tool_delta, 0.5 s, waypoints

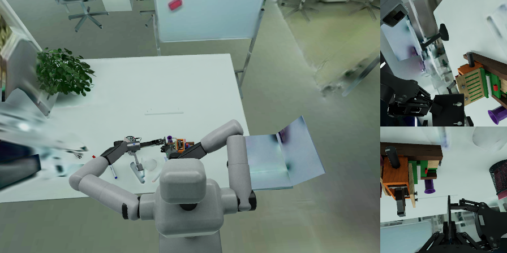R -147 1163 564, -30 66 69, -95 -17 -25, 4. L -172 1170 591, 95 18 26, -25 93 27, 70. Camera 1345, 0 86 52, 100 0 0

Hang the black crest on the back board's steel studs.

R499475516520521504496 L482495474500500501501
